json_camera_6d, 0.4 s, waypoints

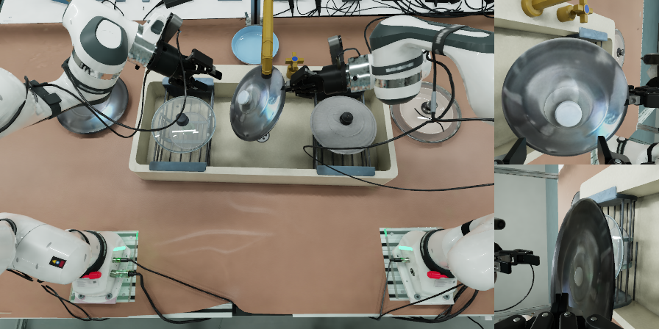R 99 -215 824, -93 8 35, 36 32 88, 4. L -95 -227 807, 78 25 58, 63 -23 -75, 71. Camera 1035, -2 -32 -95
{"right": {"position": [0.099, -0.215, 0.824], "rotation": [0.038, -0.944, 0.328, 0.358, 0.319, 0.878], "gripper": 0.004}, "left": {"position": [-0.095, -0.227, 0.807], "rotation": [0.049, -0.942, 0.333, 0.625, -0.231, -0.745], "gripper": 0.071}}

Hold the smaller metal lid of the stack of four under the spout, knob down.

{"right": {"position": [0.101, -0.215, 0.821], "rotation": [0.040, -0.944, 0.327, 0.354, 0.319, 0.879], "gripper": 0.000}, "left": {"position": [-0.093, -0.226, 0.808], "rotation": [0.049, -0.941, 0.334, 0.625, -0.232, -0.746], "gripper": 0.070}}
